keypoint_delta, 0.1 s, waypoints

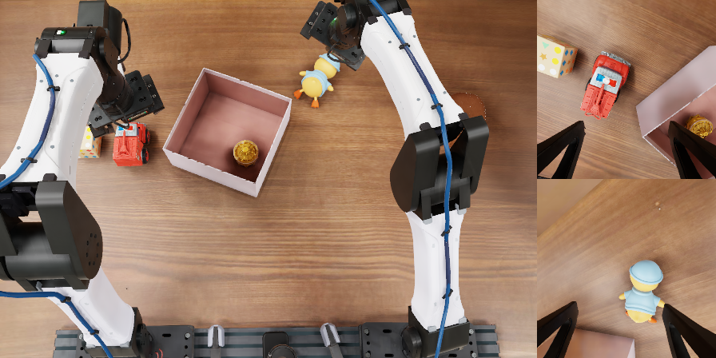R 124 753 524, -12 91 41, 85 31 -43, 77. L -235 739 355, -1 100 10, 90 -4 43, 78. Camera 884, 1 95 31, 100 -1 0

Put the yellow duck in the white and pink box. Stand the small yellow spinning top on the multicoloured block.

R499526505498505493506502487 L528488490500495520509503489
